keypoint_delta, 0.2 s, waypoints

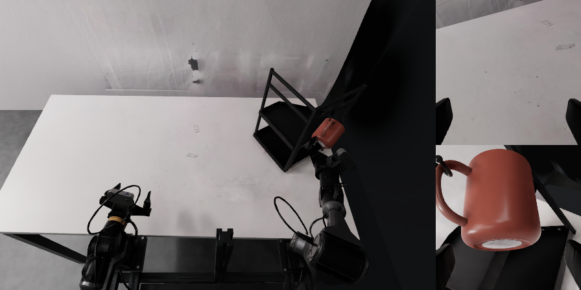R 394 743 498, 26 24 94, 71 61 -35, 100. L -278 806 356, 10 38 92, 96 19 -18, 100. Camera 951, 1 82 57, 100 -2 0

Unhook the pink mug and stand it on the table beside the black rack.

R506505522498490500500492507
